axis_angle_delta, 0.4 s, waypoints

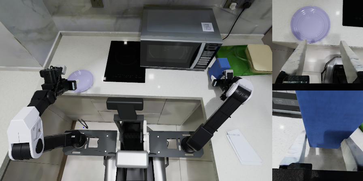R 441 -555 69, 94 3 -35, 4 -100 0, 61. L 276 351 223, 74 1 -67, 1 -100 0, 60. Camera -147 -36 888, 49 3 -87, 4 -100 -2

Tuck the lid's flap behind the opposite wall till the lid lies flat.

right position: 0.3 -0.4 -1.7; rotation: -0.34 -0.75 -0.57 0.6; gripper: 5.0
left position: 0.0 -0.1 0.0; rotation: 0.17 0.87 0.47 0.4; gripper: 6.0
